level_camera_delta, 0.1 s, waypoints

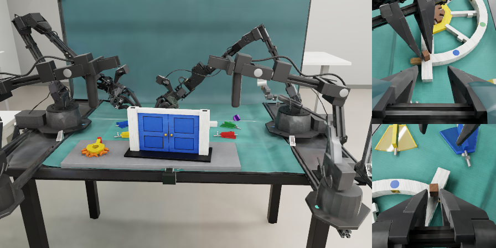R -135 445 1210, -73 62 -30, -39 0 92, 13. L -199 397 1197, 82 57 -6, -7 0 -100, 37. Camera 477, 0 36 93, 100 0 0

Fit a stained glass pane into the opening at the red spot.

R499499500500499500515 L501500500500500500501
